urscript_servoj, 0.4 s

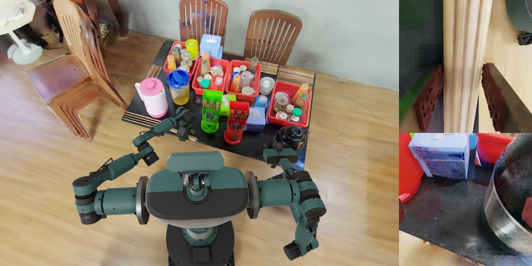R joints 70 -84 71 132 -19 -61 -158, 330 -424 168, 81 -1 -59, -1 -100 -1, 86. L joints -136 -120 142 -22 -27 70 66, 497 45 13, -3 -10 -99, -92 39 -1, 29. Camera -196 -4 1361, 47 -2 -88, -5 -100 -1
servoj([1.2175, -1.4600, 1.2397, 2.3087, -0.3375, -1.0570, -2.7541]) # right
rq_move(0) # right
servoj([-2.3752, -2.0956, 2.4749, -0.3860, -0.4658, 1.2290, 1.1510]) # left
rq_move(170) # left

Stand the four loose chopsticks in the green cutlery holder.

servoj([-2.3740, -2.0946, 2.4741, -0.3897, -0.4666, 1.2313, 1.1501]) # left
rq_move(200) # left
